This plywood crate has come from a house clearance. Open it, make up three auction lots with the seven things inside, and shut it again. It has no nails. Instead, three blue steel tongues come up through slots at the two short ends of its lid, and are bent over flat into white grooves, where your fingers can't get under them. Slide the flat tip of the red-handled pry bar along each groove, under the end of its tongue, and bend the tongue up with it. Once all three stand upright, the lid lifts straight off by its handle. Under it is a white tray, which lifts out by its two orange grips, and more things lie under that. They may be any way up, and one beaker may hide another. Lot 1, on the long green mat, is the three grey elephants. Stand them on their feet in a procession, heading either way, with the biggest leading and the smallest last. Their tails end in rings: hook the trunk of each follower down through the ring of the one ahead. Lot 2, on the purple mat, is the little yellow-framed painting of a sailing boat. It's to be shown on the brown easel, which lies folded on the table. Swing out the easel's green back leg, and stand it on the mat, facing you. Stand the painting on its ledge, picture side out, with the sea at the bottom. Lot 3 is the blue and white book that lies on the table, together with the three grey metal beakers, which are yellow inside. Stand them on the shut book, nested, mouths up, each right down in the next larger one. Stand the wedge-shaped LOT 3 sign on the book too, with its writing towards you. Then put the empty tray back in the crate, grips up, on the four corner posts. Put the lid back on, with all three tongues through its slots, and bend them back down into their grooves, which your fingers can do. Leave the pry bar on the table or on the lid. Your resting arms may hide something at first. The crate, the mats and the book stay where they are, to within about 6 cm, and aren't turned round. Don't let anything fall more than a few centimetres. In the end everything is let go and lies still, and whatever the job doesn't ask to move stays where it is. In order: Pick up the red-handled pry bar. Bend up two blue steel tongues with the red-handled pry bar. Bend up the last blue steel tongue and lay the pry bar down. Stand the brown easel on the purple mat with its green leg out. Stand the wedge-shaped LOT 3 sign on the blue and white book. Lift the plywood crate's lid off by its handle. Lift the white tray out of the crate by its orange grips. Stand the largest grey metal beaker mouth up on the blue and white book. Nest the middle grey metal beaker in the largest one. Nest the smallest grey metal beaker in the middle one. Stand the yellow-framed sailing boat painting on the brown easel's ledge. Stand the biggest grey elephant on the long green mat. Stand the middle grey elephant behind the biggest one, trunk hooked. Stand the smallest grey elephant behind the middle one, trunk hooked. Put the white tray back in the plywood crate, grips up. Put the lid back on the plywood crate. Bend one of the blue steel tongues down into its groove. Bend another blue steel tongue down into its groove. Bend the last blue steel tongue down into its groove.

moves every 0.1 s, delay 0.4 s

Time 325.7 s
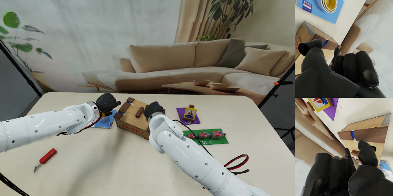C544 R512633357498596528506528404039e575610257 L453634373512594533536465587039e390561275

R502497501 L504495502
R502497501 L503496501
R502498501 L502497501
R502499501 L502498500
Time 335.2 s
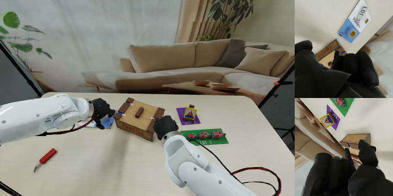C544 R523628333498596529506529405039e591607239 L447629349503599488519511598064e383551268

R504500494 L499494493
R503500494 L499495494
R503500494 L499495494
R503500494 L499494495
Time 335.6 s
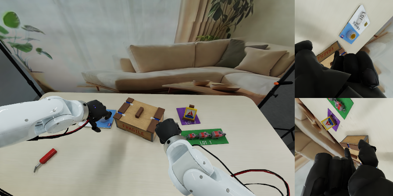C544 R525627329498596529506529405039e594606236 L444627344503599488519511598064e380550263

R503500495 L499495495
R502500497 L500496498
L501497500
L502497501
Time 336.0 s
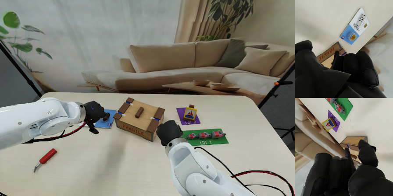C544 R526627327498596529506529405039e596605235 L443626341503599488519511598064e379549260

L502497501
L502497501
L501498500
hold
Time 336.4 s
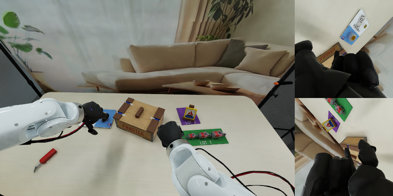C544 R526627326498596529506529404039e596604234 L443626340503599488519511598064e378549259

hold
hold
hold
hold
hold
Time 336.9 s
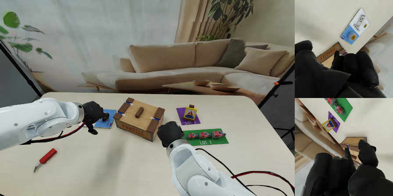C544 R526627326498596529506529404039e596604234 L443625340503599488519511598064e378549259

hold
hold
hold
hold
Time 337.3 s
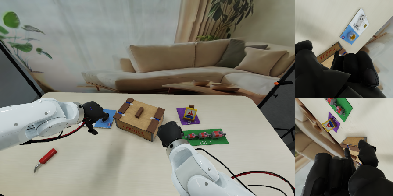C544 R526627326498596529506529404039e596604234 L443625340503599488519511598064e378549259

hold
hold
hold
hold
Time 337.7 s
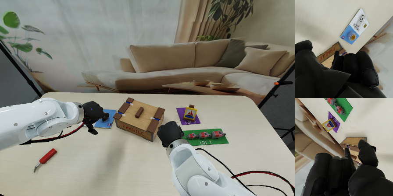C544 R526627326498596529506529404039e596604234 L443625340503599488519511598064e378549259

hold
hold
hold
hold
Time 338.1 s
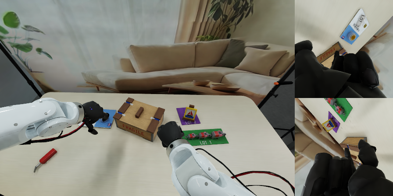C544 R526627326498596529506529404039e596604234 L443625340503599488519511598064e378549259

done
